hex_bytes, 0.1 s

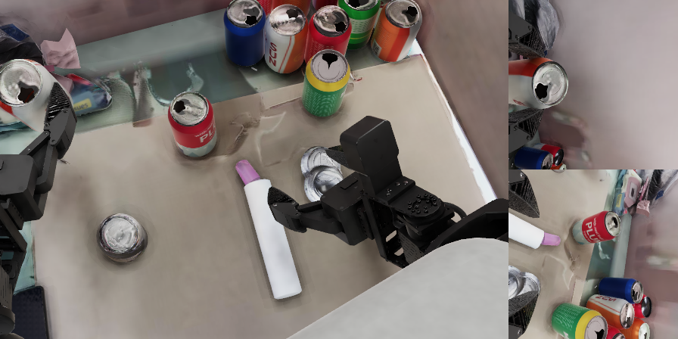R 58 774 288, -49 66 57, 80 8 59, 92. L -262 620 330, -1 25 97, 100 0 1, 62. Camera 885, 0 94 35, 100 0 0

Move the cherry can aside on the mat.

93475A8FE863867754000800800800800800800C5C
